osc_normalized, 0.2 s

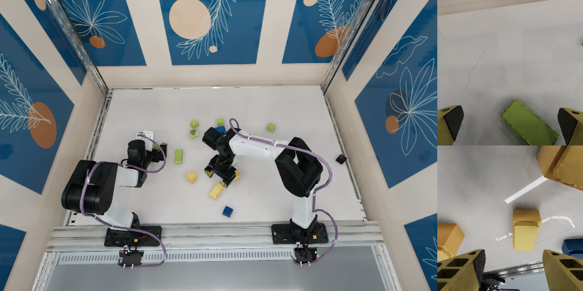R 196 -5 62, -23 23 -95, -61 -79 -5, 55. L 369 276 56, 87 -3 -49, -8 -99 -8, 93. Camera -176 -5 939, 52 -1 -86, -2 -100 0

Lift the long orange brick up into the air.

[-0.002, -0.001, -0.001, 0.002, 0.003, 0.000, -0.16, 0.000, 0.000, 0.000, 0.000, 0.000, 0.000, -1.00]
